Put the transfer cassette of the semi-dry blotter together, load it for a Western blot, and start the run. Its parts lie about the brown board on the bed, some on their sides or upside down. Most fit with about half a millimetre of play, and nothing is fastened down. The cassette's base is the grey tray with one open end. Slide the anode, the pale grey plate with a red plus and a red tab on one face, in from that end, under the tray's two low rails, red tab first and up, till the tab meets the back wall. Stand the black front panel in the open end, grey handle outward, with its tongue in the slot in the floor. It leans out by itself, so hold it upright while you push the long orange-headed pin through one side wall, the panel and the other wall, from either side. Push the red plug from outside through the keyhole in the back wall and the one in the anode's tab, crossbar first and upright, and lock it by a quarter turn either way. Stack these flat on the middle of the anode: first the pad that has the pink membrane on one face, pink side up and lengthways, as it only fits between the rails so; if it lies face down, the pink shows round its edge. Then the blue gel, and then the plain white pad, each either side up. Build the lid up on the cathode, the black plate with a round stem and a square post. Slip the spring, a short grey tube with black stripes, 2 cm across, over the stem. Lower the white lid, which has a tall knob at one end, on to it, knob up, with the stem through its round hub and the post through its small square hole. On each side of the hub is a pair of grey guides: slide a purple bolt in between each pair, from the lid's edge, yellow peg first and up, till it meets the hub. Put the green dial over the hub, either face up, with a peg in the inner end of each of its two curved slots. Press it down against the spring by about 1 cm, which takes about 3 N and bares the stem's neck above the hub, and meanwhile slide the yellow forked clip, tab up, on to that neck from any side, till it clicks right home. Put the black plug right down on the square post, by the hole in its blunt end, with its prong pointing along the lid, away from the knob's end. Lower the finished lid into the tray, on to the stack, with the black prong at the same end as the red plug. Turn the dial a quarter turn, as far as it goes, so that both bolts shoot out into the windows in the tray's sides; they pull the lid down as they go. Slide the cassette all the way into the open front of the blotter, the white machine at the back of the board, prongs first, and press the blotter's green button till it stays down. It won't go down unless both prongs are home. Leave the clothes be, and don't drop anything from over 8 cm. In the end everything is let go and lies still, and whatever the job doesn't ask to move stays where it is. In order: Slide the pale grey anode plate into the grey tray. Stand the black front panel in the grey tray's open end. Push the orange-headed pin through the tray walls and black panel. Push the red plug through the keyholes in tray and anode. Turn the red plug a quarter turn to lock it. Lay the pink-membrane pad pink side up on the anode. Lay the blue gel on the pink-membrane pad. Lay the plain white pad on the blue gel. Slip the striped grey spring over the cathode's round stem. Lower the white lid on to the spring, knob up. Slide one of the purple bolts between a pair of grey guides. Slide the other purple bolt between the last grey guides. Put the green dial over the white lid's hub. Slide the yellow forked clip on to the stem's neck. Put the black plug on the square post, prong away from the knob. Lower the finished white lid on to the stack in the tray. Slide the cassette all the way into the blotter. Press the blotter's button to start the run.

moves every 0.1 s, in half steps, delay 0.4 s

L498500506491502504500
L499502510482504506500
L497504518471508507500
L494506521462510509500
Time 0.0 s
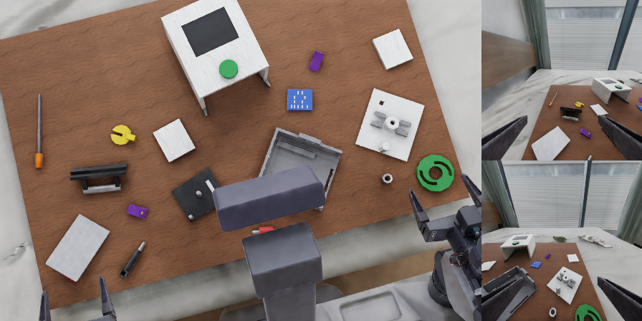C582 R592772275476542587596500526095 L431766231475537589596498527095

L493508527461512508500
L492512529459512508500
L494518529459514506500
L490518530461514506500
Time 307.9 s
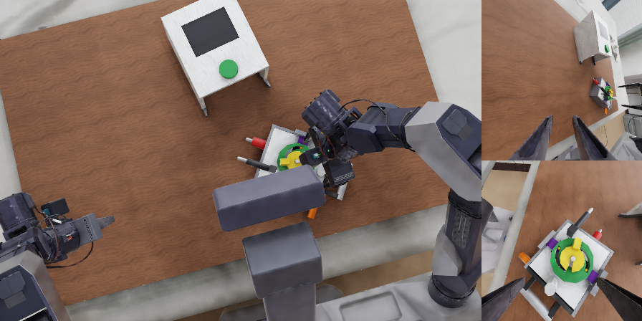C582 R542803288475596492468500595093 L439791261552578534578440520026

R534510488502522501500
R525510490502522499500
R523514492500526500500
R522516487498522499500
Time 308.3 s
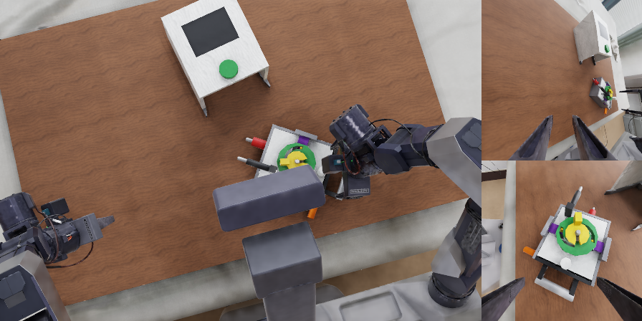C582 R552805284473596498495500600093 L439791261552578534578440520026

R515510492498514499500
R510510494500512500500
R507512498500516500500
R510514494499516498500
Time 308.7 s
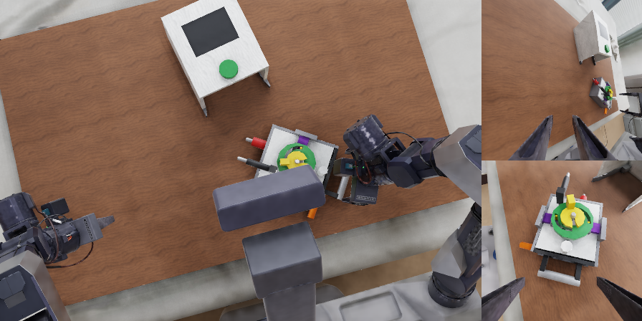C582 R558808283474596504512499599093 L439791261552578534578440520026

R508514494499514498500
R504516493498514499500
R502516494498516499500
R502510494498508499500
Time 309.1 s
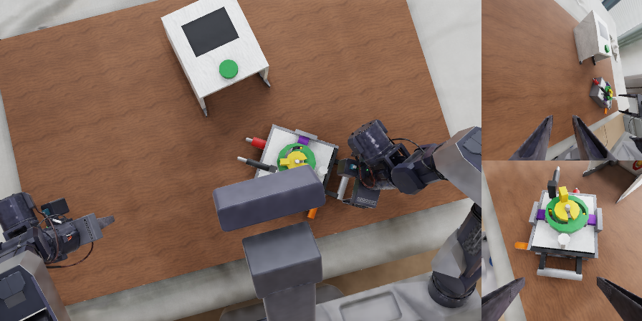C582 R559810282474596507524499597093 L439791261552578534578440520026

R500506494
R499502496
hold
hold
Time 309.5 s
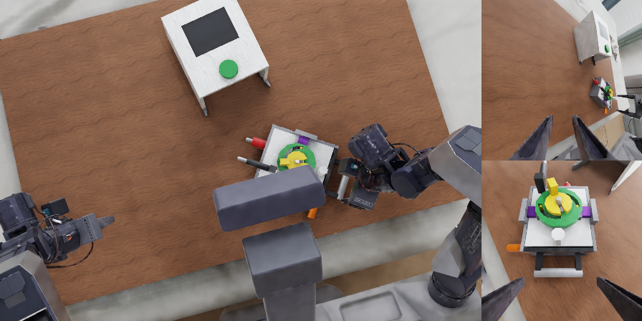C582 R560812282475596509533499594093 L439791261552578534578440520026

hold
R497516495
R495528495
R498526493
R499522496
R496520499
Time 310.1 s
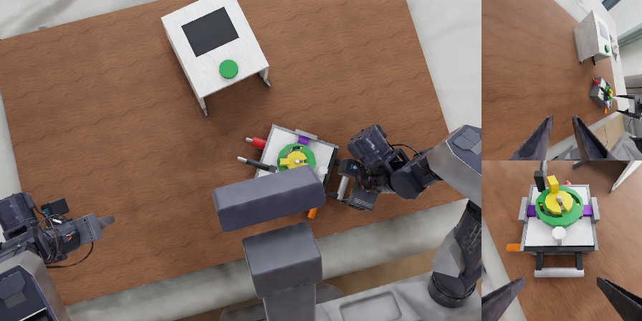C582 R560813282475596510533499594093 L439791261552578534578440520026

R496520499
R498518499
R498514499
R498514499
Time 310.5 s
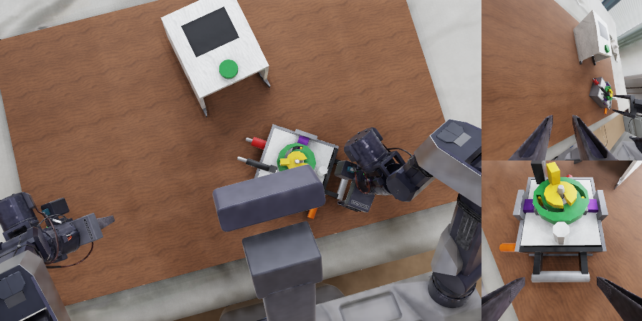C582 R559817281475596509533499594093 L439791261552578534578440520026

R498516499
R498514499
R500508500
hold
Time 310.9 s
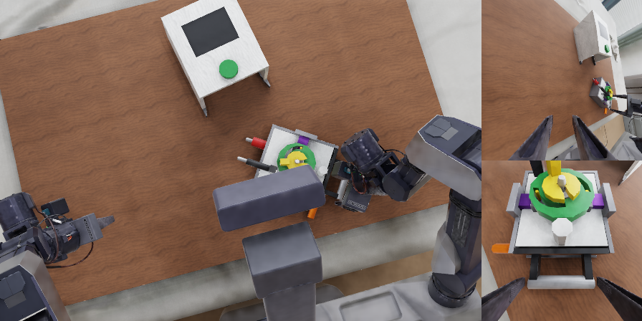C582 R558820282475596509533499595093 L439791261552578534578440520026

hold
hold
R500500500501498502460
R500500500501498502460
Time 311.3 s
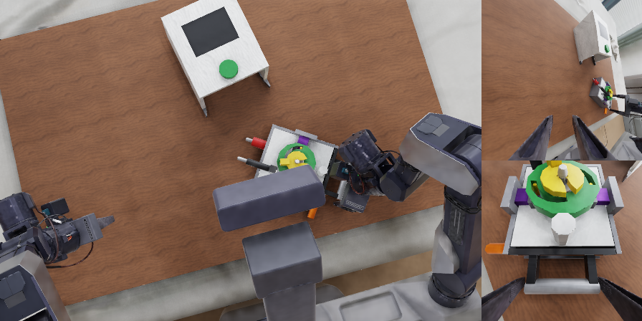C582 R558822281476597509533500595093 L439791261552578534578440520026

R502502499500500500460
R501500498500500500460
R500500500500500500460
hold
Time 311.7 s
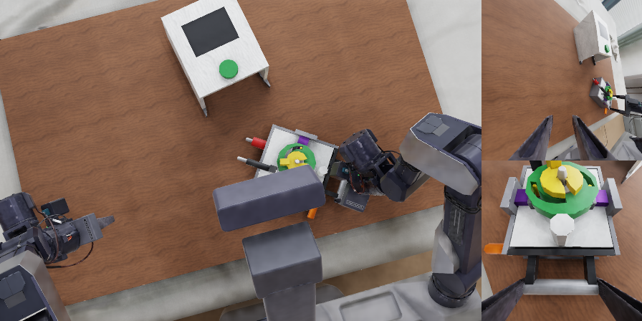C582 R558822282475596509532499595082 L439791261552578534578440520026

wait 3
R500498500
R500494500
R488494497500510500490
R479496492500518500490
R470496490499524502490
R464498488501526502490
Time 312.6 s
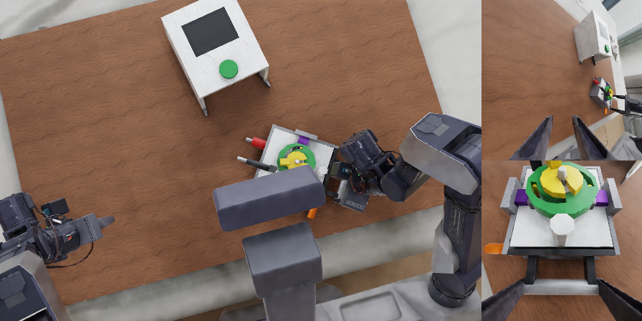C582 R558822282475596509532499595082 L439791261552578534578440520026

R459498489501526502490
R456498488501524504490
R453498491501524504490
R448496494503524505490
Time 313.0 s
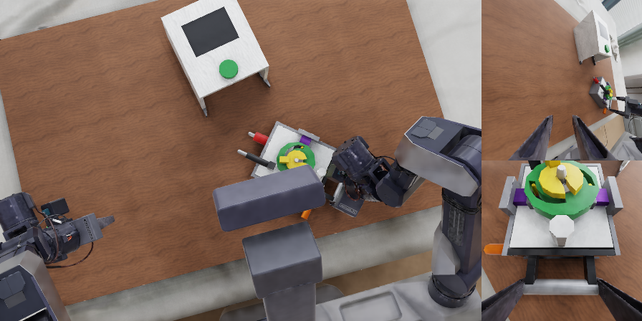C582 R555822279478597512545499589082 L439791261552578534578440520026

R445496496503526505490
R443496497503526505490
R442496499503526505490
R440496498502526507490
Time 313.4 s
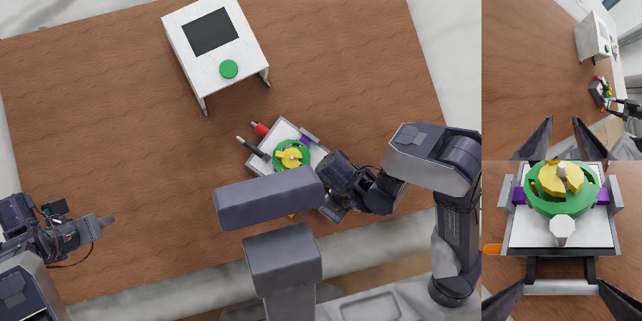C582 R550822276482597515562499579082 L439791261552578534578440520026

R440496500504526507490
R439496502505526505490
R439496502503526505490
R437496504503526505490
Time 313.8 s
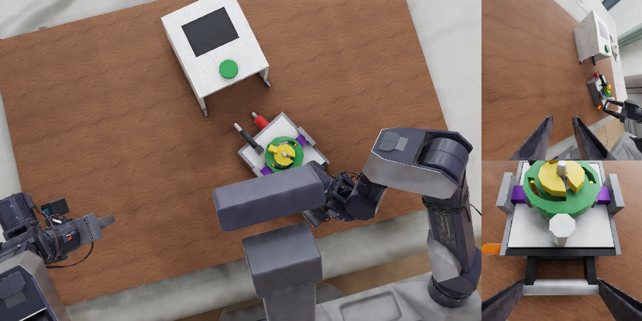C582 R543822274486597519576498565082 L439791261552578534578440520026

R441496517503518505490
R447496527503510505490
R458496526505506505490
R468496527505504505490
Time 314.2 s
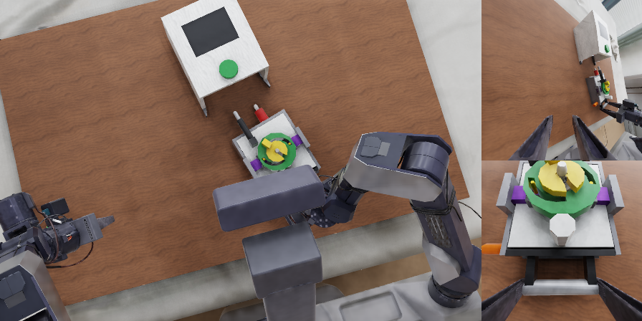C582 R533822273491597522588498547082 L439791261552578534578440520026

R474496528503502505490
R475496531502502507490
R480496528505504505490
R481496526505504505490
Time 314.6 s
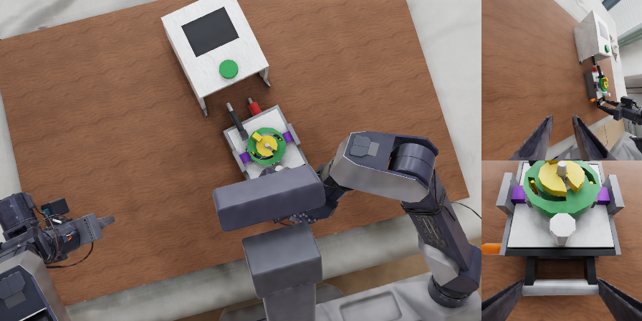C582 R528822276491597522590498544082 L439791261552578534578440520026

R480496528503504505490
R479496532503504505490
R479496532505504505490
R482496528505504505490
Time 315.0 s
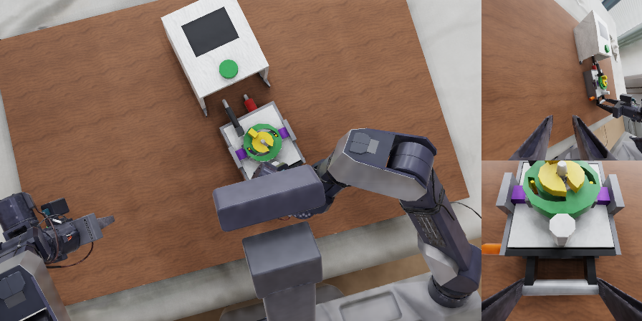C582 R526822278491597522589498545082 L439791261552578534578440520026

R486496521505504505490
R487496519505504505490
R487496517505504505490
R487496517505504505490
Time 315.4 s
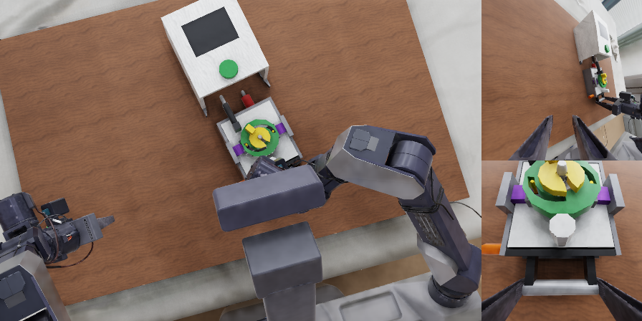C582 R525822280491597521589498546082 L439791261552578534578440520026

R487496517505504505490
R487496517505504505490
R490496514503504505490
R491496512503504505490
R493496511
R495496505
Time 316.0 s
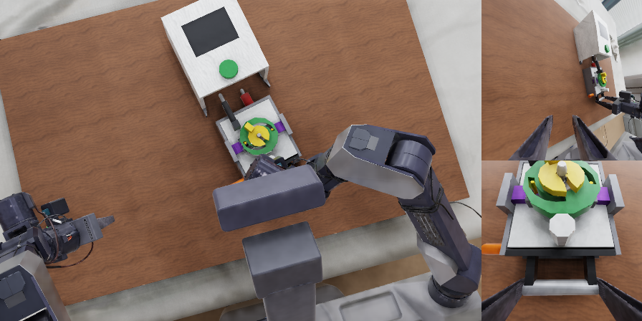C582 R524822281491597522589498545082 L439791261552578534578440520026

R498498501
hold
hold
R500496500
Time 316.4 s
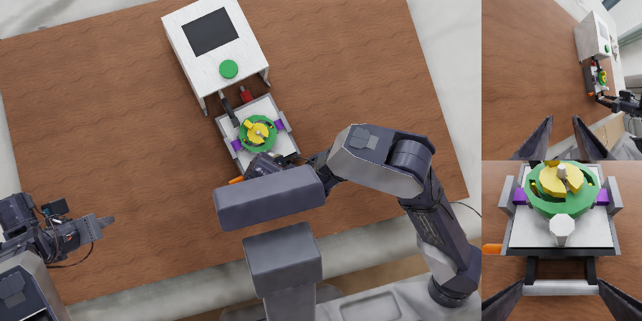C582 R523822282490597523590499544082 L439791261552578534578440520026

R500494500
R496496507
R492496514
R490496520
R490496520
R491496516
R492498514
R495498509
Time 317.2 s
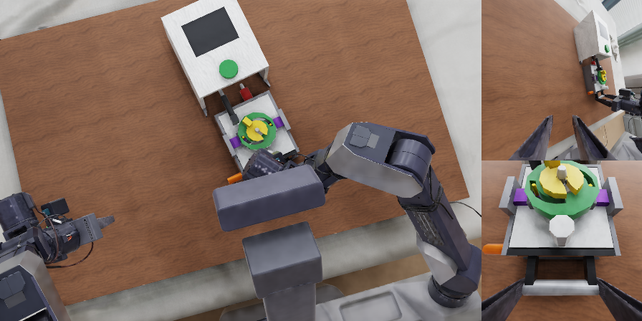C582 R522822284489597523590499544082 L439791261552578534578440520026

R495498509
R495498509
R495498511
R498498506
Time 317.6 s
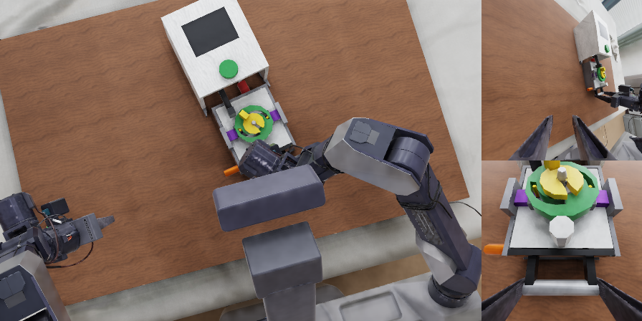C582 R521822288489597523590500543082 L439791261552578534578440520026

hold
hold
hold
hold
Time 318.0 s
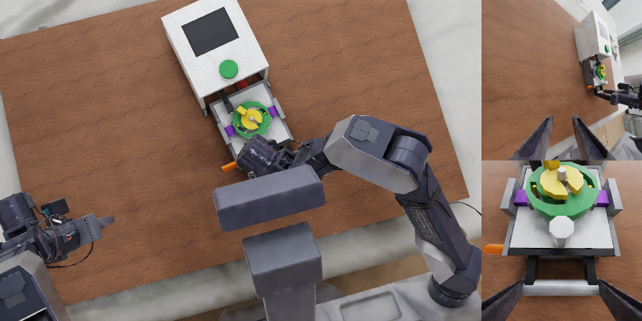C582 R520822290489597524590500543082 L439791261552578534578440520026

hold
hold
hold
hold
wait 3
